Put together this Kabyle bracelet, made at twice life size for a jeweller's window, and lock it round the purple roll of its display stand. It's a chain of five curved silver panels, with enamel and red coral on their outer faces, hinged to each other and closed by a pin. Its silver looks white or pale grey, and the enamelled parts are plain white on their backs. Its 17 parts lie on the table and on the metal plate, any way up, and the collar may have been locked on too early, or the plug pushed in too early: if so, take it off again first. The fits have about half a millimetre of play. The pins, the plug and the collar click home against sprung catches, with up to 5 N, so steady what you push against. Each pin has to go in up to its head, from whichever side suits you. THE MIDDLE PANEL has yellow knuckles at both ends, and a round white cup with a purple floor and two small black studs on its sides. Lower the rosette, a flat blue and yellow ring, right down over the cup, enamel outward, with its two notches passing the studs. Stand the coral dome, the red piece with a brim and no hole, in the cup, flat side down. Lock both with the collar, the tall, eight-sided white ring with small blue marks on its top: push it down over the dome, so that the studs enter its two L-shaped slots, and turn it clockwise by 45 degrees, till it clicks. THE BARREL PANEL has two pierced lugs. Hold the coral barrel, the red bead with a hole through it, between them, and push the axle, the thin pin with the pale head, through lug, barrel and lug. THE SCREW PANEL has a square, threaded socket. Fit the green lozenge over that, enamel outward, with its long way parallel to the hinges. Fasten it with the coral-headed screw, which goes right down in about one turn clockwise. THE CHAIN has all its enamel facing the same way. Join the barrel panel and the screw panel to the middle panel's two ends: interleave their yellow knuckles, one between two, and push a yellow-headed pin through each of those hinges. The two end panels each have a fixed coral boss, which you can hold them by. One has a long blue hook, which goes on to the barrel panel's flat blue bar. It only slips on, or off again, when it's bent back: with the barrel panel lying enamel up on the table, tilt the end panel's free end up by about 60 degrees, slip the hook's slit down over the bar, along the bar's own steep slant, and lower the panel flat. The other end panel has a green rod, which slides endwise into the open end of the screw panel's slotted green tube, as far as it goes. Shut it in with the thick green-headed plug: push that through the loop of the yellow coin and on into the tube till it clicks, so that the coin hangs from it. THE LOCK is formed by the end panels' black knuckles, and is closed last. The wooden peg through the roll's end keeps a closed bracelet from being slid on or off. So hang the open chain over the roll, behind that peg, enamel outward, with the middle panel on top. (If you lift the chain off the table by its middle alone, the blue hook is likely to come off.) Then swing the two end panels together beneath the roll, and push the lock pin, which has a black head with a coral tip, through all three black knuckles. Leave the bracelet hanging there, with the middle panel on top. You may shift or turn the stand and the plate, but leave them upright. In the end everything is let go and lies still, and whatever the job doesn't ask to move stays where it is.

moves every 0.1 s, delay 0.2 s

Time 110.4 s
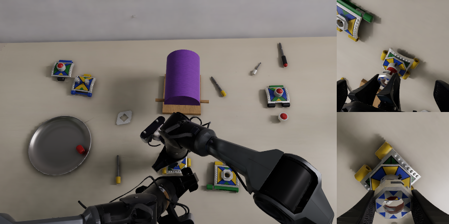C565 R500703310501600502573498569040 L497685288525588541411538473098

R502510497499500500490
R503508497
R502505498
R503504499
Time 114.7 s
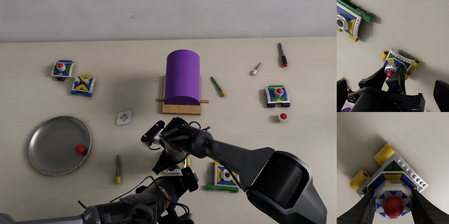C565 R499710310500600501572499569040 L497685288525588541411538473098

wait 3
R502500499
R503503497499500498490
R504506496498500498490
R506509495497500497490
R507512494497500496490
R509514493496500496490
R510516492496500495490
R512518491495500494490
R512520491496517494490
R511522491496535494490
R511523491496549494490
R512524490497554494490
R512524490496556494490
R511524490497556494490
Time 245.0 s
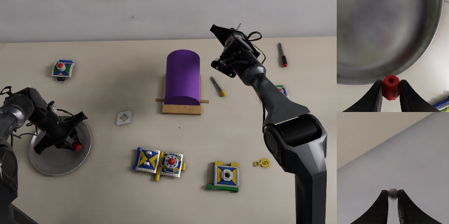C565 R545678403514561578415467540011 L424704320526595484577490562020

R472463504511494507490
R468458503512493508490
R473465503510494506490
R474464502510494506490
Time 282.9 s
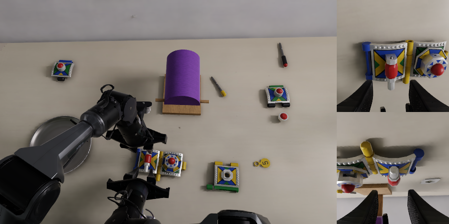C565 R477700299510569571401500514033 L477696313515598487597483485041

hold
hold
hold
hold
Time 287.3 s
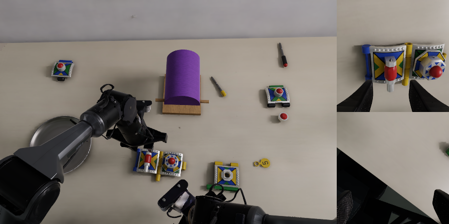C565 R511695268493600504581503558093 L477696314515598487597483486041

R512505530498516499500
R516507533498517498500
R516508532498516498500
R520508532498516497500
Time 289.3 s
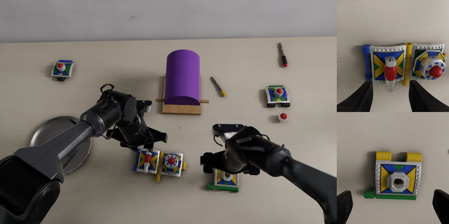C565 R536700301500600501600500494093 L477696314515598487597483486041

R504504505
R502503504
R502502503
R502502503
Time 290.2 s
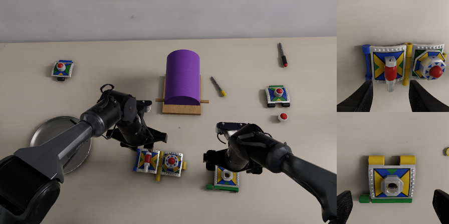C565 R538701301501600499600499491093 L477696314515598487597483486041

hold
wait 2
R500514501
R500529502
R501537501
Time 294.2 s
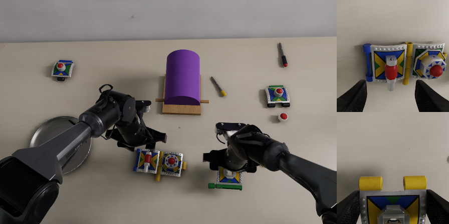C565 R538704303500600501600500497072 L475694313516598489597482485074

R485506502501475500490 L475484502510504498512
R485506501501474500490 L475485501510504499500
R484506501501474500490 L476486500510505499500
R483506502501474501490 L476486500510505499500
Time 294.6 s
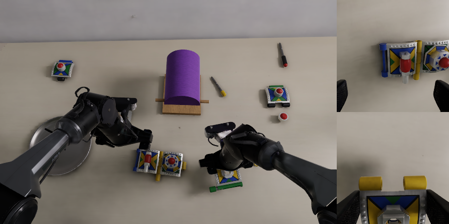C565 R534705303500600501597500523072 L467688314519598498596481480098

R483506502501474501490 L476487498510505500500
R483506502501474501490 L476488497510505501500
R483506501502474501490 L476489496510504501500
R483506501502475501490 L476490497511504501500
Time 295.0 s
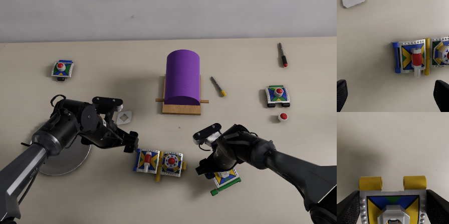C565 R530706303499600501587500549072 L459684313520598508595483474098

R483506501502475501490 L477491496511504501500
R482507501502475501490 L478491495510505502500
R482507501502474501490 L478492494510505503500
R482506500502474501490 L478492494510504503500
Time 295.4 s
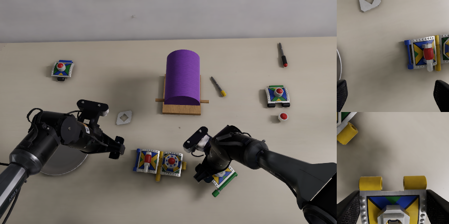C565 R526707303498600501570500571072 L451681311519597518594487468098

R481507500502474501490 L478494493510504503500
R482508500502476501490 L480495494510504503500
R485508500501483501490 L486497496507503503500
R487509501501490501490 L491498498505502502500
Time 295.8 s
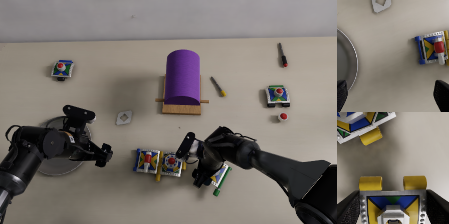C565 R521709303497600502548500588072 L444678308518595527593493463098

R488510501501495501490 L492498499504502502500
R488510502501497501490 L494498499504502502500
R488510502 L494498499504502502500
R488509502 L494499499504501501500
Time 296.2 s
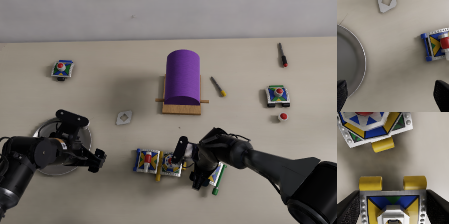C565 R519711303497600501541500591072 L441678306516594531592497461098

R489509501501498501490 L494499500503501501500
R489509501 L494499500503501501500
R491507501 L497498501
R493505501 L499499501
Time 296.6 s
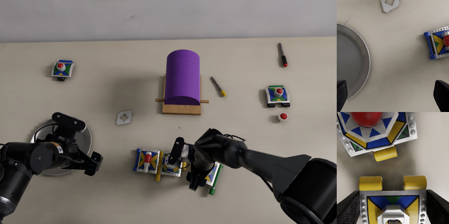C565 R517713304497600501539500592072 L439678305515593533592499460098

R495504501 L500499502
R495503500 L500500502
R496502500 L500500502
R497501500 L500500502
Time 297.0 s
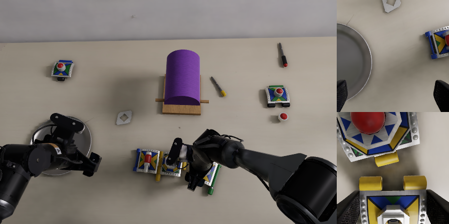C565 R516714304496600502538500592072 L438677305515593534592499460098

hold
hold
hold
hold
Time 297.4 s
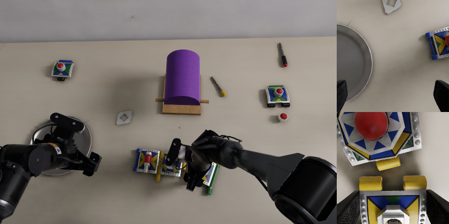C565 R515714304496600502538499592072 L438677306515593535592500460098

hold
R497501500499499499490
R493502500
R493502499
R495501498
R498501499
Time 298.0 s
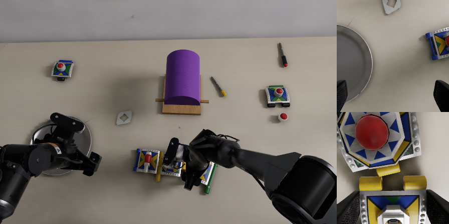C565 R513715304496600502537499593072 L438677306515593535592500460098

R500501501
R501501502
R502501503
R501501503499493499490
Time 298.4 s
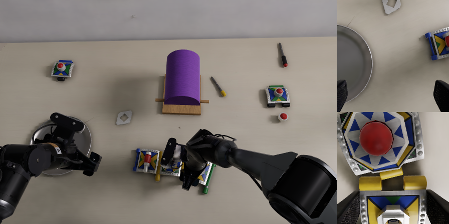C565 R512715304496600502537500593072 L438677306515593535592500460098

R500501503500486499490
R500501504500481499490
R501501504500478499490
R499501502499484499490
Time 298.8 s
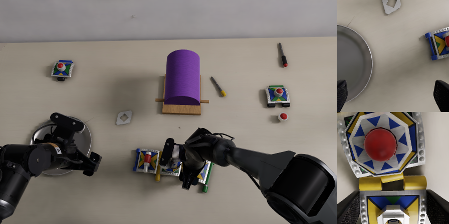C565 R511715305496600502528500596072 L438677306515593535592500460098

R498501500499491499490
R497501500499497499490
R496501500
R496501500
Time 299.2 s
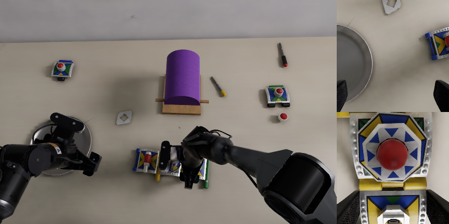C565 R509715306495600501515499599072 L438677306515593535592500460098

R498500499
hold
hold
hold
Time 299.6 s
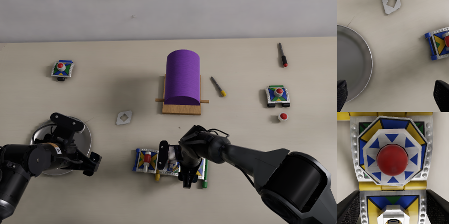C565 R508715306496600501515500599072 L438677306515593535592500460098

hold
R500500499500499499523
R500500499500499499523
R500500500500500500519
R502501500
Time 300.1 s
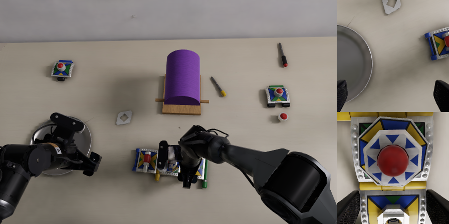C565 R507715306495600501514500599091 L438677306515593535592500460098

R503501500
R503501500
R503501500
R503487499
R503474499
R503462499
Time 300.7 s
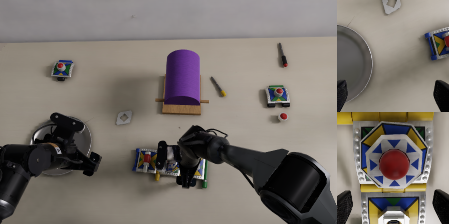C565 R507714306496600501514500599093 L438677306515593535592500460098

R502455501
R501467502
R501482502
R501492502
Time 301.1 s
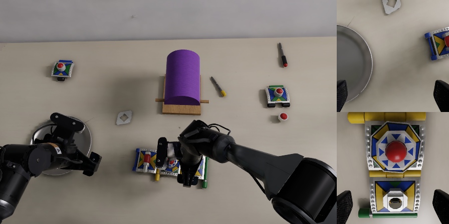C565 R508703306496600500514500599093 L438677306515593535592500460098

R501495502
R500495502
R500495502
R500496502
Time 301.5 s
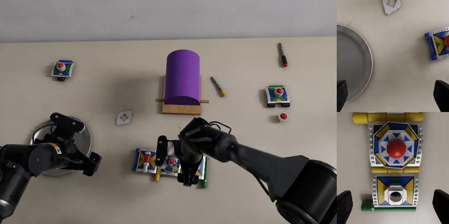C565 R508702305496600500514501599093 L438677306515593535592500460098

R500497502
R500499502
R500499501
hold
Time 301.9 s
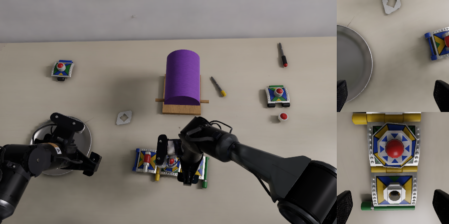C565 R508701306495600501514500599093 L438677306515593535592500460098

hold
hold
R516485494500503500460
R531470488501506501460
R541466494501512501460
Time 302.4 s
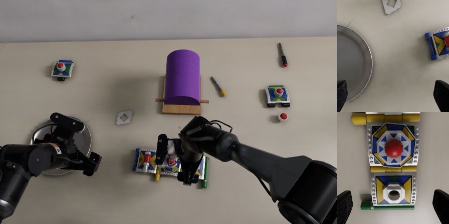C565 R508700306495600501515500599079 L438677306515593535592500460098

R543472502500517501476
R534485519500520502488
R524494530500521502500
R513501525500515501500
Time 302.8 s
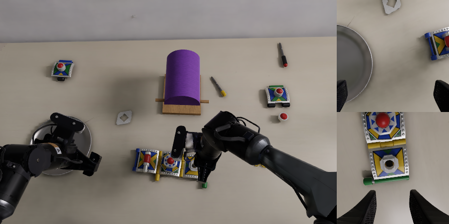C565 R521688307492600505531498595036 L438677306515593535592500460098

R510502528501515502500
R511504533501516502500
R510504530500514502500
R512504532501515503500
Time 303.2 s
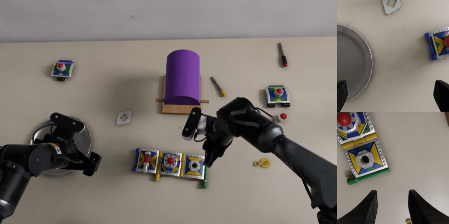C565 R526687317492599507549498587035 L438677306515593535592500460098

R514504535502516503500
R512505531501515503500
R514505533502515503500
R516505535502516504500
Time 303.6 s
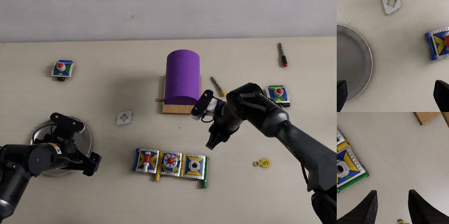C565 R532687327491599510563498577035 L438677306515593535592500460098

R516505533502515504500
R515507535502515504500
R515509537502514503500
R515511540502514503500
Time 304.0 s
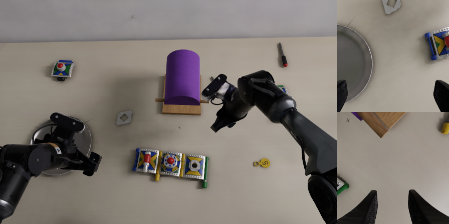C565 R538688337491599514575498566035 L438677306515593535592500460098

R511515541502512503500
R506518542502510503500
R502519540502508502500
R499515529501505502500
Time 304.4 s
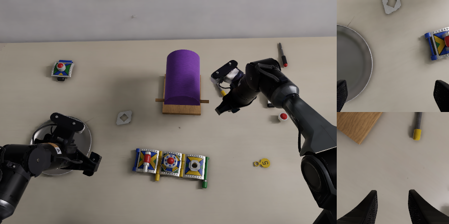C565 R543692350491598517584498555035 L438677306515593535592500460098

R499514524501504502500
R499514521501503502500
R499515519501503501500
R498514517
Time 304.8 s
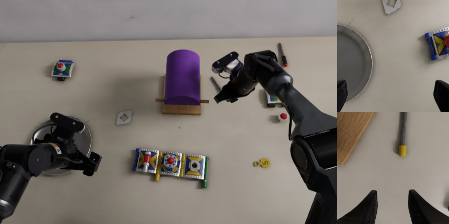C565 R544696359491598518586498550035 L438677306515593535592500460098

R498512515
R499510513501502501500
R499509511
R499509510
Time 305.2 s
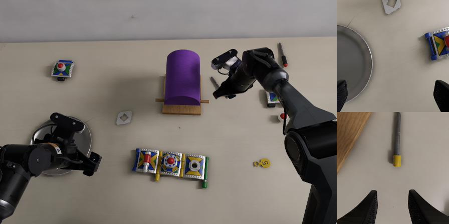C565 R544699363491598518587499549035 L438677306515593535592500460098

R499509510
R499509510
R499508507
R498506504
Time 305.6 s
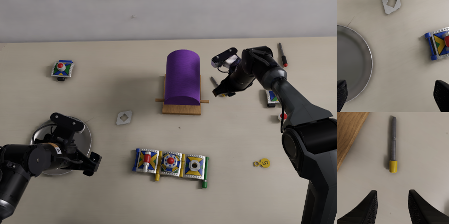C565 R544700365491598519588499548035 L438677306515593535592500460098

R498505503
R498504503
R498505502
R498505501
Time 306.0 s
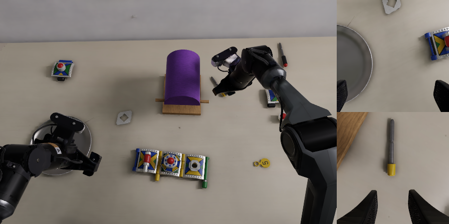C565 R544701366491598519588499548035 L438677306515593535592500460098

R499504501
R498502501
hold
hold
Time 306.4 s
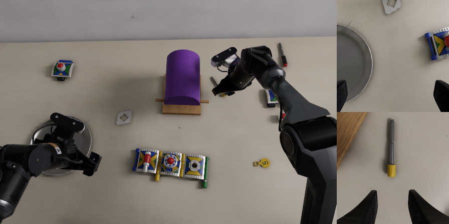C565 R544702366491598519588499547035 L438677306515593535592500460098

hold
R498515503500501501500
R496529506
R495537508500502501500
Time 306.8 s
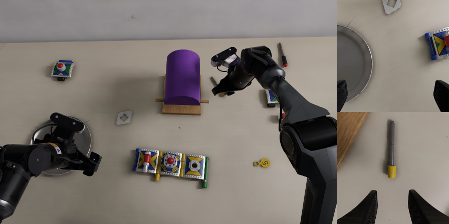C565 R544702367491598519588499547035 L438677306515593535592500460098

R495538506
R496529504
R496521502
R497511500
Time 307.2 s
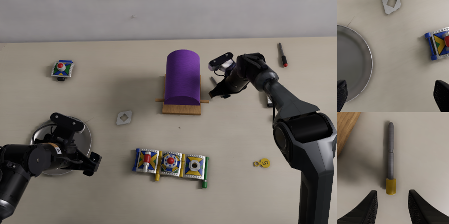C565 R543714370490598520589500546035 L438677306515593535592500460098

R497504499
R498501499
R498500499
R498500498500500500465
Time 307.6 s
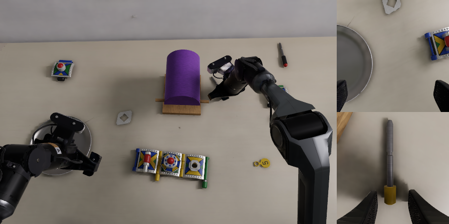C565 R543717370490598520589500546035 L438677306515593535592500460098

R498500498500500500465
R498500499500500500480
R499500498500500500488
R499500498500500499488
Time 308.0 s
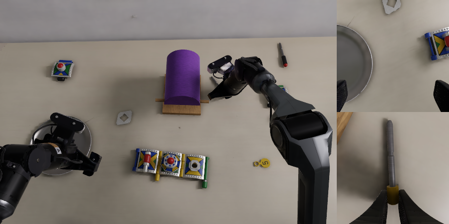C565 R543717370490597520589500545012 L438677306515593535592500460098

R499500498500500499488
R499489498
R499478498
R501468498
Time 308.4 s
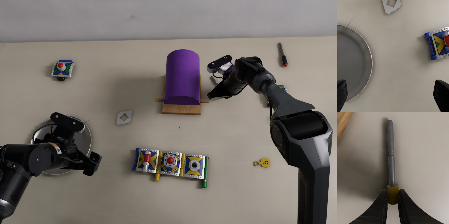C565 R542717370490597520590500545012 L438677306515593535592500460098

R502461500
R502469503
R502480504
R502490503
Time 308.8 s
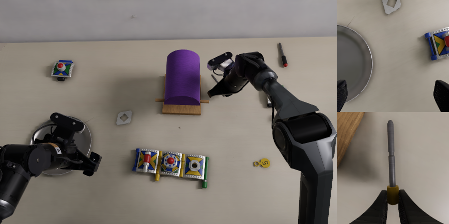C565 R542708369490598519589501545012 L438677306515593535592500460098

R502493502
R502493503
R502494503
R501495502
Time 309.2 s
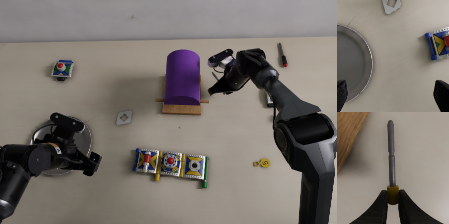C565 R542707369490598519589500545012 L438677306515593535592500460098

R501497501
hold
hold
hold
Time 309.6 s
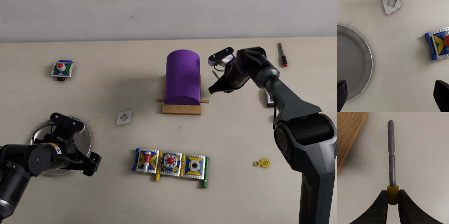C565 R542706370491598520589499545012 L438677306515593535592500460098

R503498494499508501490
R506496488498516501490
R508496482497523500490
R509498480497525500490
R508498479498525500490
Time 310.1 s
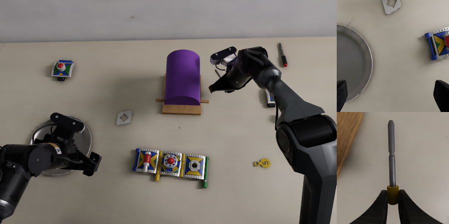C565 R544703367493598520595500532012 L438677306515593535592500460098

R508498479498525500490
R509498480499525500490 L506497514498494496460
R509498480500525500490 L513495527496488492460
R506501486500517500490 L512493525497488493460
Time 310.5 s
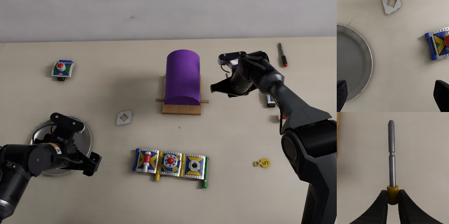C565 R547701361499598518600500504012 L438677306515593535592500460085

R506501486501517500490 L517495528496487491460
R507500483501519501490 L521496530495485489460
R509500479501523501490 L528499530492483487464
R509499479501524501490 L532502526490483486480
